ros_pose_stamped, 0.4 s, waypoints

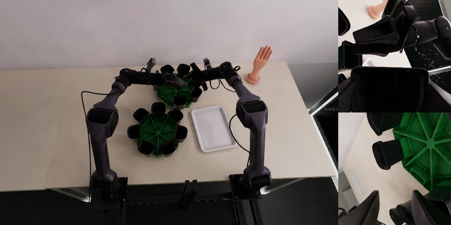R 510 -58 168, 23 78 -58, -37 -49 -79, 38. L 451 25 240, 15 -94 -31, -44 -34 83, 74. Camera -178 41 1010, 50 0 -86, -1 -100 -1
right_pose: {position: {x: 0.5102, y: -0.0579, z: 0.1684}, orientation: {x: -0.862, y: 0.220, z: -0.015, w: 0.456}}
right_gripper: {position: 0.0377}
left_pose: {position: {x: 0.4509, y: 0.0245, z: 0.2405}, orientation: {x: 0.796, y: -0.141, z: 0.193, w: 0.556}}
left_gripper: {position: 0.0743}

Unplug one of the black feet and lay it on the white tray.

right_pose: {position: {x: 0.4883, y: -0.0715, z: 0.1992}, orientation: {x: -0.780, y: 0.349, z: 0.083, w: 0.513}}
right_gripper: {position: 0.0380}
left_pose: {position: {x: 0.4587, y: 0.0231, z: 0.2539}, orientation: {x: 0.761, y: -0.105, z: 0.197, w: 0.609}}
left_gripper: {position: 0.0573}
